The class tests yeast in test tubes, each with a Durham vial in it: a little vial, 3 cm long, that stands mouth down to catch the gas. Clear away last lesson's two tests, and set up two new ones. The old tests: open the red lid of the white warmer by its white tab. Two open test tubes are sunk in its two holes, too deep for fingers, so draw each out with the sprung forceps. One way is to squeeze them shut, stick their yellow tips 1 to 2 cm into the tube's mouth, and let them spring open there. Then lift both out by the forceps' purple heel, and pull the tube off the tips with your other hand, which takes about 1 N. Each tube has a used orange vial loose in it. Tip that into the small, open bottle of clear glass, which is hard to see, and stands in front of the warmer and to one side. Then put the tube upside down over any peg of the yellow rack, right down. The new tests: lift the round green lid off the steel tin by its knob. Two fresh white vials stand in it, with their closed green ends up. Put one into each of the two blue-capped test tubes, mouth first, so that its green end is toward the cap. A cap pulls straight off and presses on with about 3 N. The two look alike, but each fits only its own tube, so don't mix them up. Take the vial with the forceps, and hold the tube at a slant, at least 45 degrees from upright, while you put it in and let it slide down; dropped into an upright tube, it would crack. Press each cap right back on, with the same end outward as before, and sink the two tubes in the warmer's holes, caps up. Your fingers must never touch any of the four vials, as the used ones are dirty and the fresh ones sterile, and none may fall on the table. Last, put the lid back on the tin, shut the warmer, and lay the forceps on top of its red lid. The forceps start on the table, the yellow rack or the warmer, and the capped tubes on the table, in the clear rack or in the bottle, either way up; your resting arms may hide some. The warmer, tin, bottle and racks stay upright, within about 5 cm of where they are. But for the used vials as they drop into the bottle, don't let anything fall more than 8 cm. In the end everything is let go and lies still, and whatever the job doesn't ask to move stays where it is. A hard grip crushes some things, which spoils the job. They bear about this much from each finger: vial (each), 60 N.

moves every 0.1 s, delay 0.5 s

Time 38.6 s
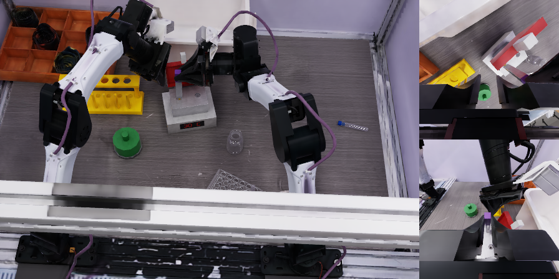C560 R481768452400506502502502600014 L468785461541587526583477450039

R500466498
R501463497
R501459496
R501457495503500501500
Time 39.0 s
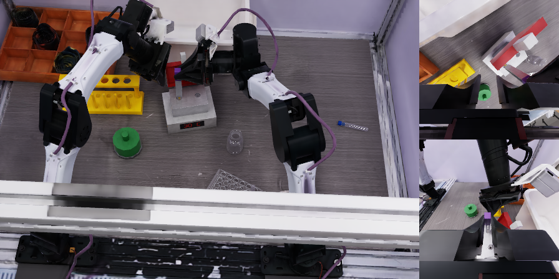C560 R480767453400506502502503600014 L468785461541587526583477450039

R501453494504501501500
R502450493504501501500
R502448493504501501500
R502447492505500502500
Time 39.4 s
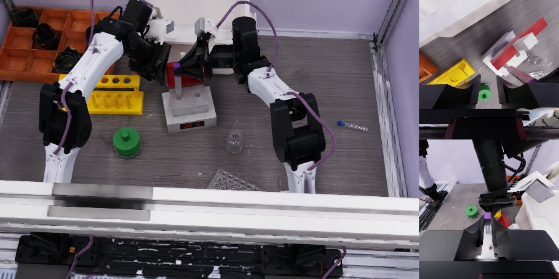C560 R480763454400507501502505600014 L468785461541587526583477450039

R502451491505500502500
R503457491505500502500
R503464491504501501500
R503467491504501501500
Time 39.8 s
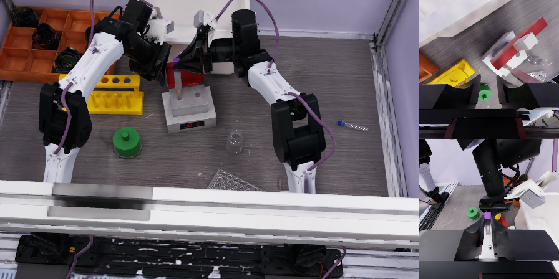C560 R480758455400507501502506600014 L468785461541587526583477450039

R503470491505500501500
R503470492505501502500
R503470492505501502500
R502471491505501502500
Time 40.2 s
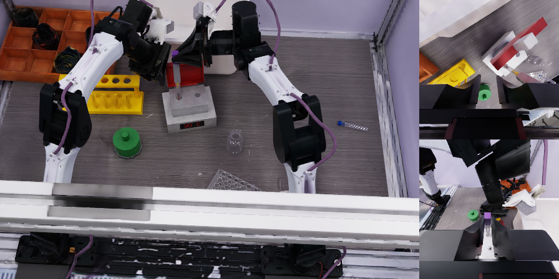C560 R480752455400507501502506600014 L468785461541587526583477450039

R502473492505500502500
R502480494504500501500
R501492499
R500502502
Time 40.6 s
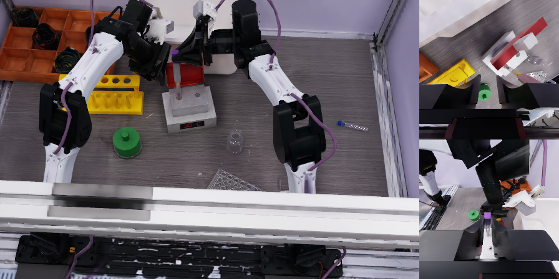C560 R480751455400508501502507600014 L468785461541587526583477450039

R499507503
R499508503
R499507503
R499506503
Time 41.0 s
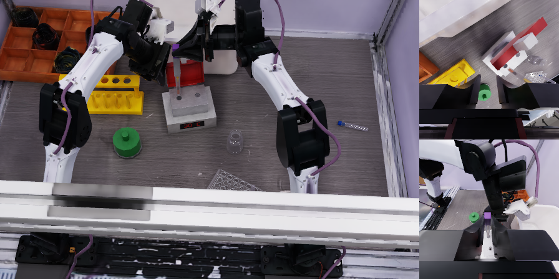C560 R480743452400505502502501600014 L468785461541587526583477450039

R499506503
R499506503
R499506503
R499506503
